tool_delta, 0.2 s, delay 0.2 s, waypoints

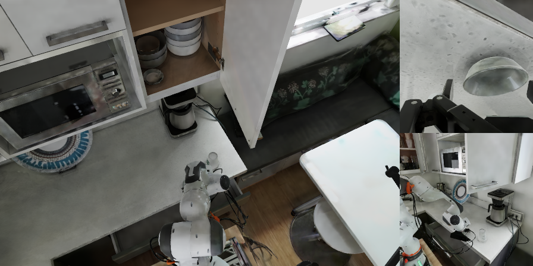R -68 1507 617, -55 76 33, -58 -7 -81, 87. Camera 1529, 0 85 53, 100 0 0

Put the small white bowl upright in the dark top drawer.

R512504498519551523499
